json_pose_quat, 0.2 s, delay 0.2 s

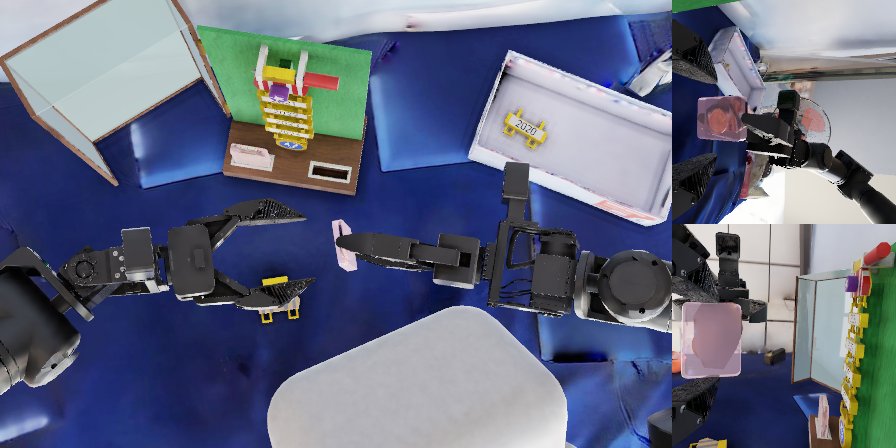R 293 1 221, 32 94 -16, 0 -17 -99, 71. L 293 46 241, 0 -99 -15, -100 0 0, 71. Camera 151 33 1132, 18 -3 -98, -15 -99 0
{"right": {"position": [0.293, 0.001, 0.221], "rotation": [0.635, -0.756, 0.101, -0.123], "gripper": 0.071}, "left": {"position": [0.293, 0.046, 0.241], "rotation": [0.462, 0.536, -0.536, 0.460], "gripper": 0.071}}

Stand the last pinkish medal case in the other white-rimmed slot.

{"right": {"gripper": 0.060}, "left": {"position": [0.290, 0.003, 0.233], "rotation": [0.472, 0.530, -0.535, 0.458], "gripper": 0.072}}
